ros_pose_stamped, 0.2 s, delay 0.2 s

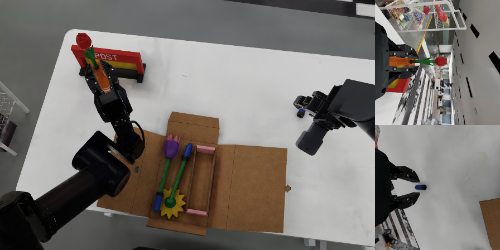R 588 -282 44, 42 1 -91, 37 91 18, 34. L 572 325 178, 84 54 -4, 54 -84 1, 24. Camera 141 28 926, 37 4 -93, 12 -99 0
right_pose: {position: {x: 0.5878, y: -0.2824, z: 0.0438}, orientation: {x: 0.203, y: 0.955, z: 0.049, w: 0.209}}
right_gripper: {position: 0.0341}
left_pose: {position: {x: 0.5724, y: 0.3251, z: 0.1784}, orientation: {x: -0.691, y: -0.205, z: -0.666, w: 0.190}}
left_gripper: {position: 0.0239}

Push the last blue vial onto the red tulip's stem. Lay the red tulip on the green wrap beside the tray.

right_pose: {position: {x: 0.5967, y: -0.2828, z: 0.0236}, orientation: {x: 0.202, y: 0.956, z: 0.047, w: 0.208}}
right_gripper: {position: 0.0000}
left_pose: {position: {x: 0.5920, y: 0.3390, z: 0.1799}, orientation: {x: -0.689, y: -0.209, z: -0.667, w: 0.194}}
left_gripper: {position: 0.0000}
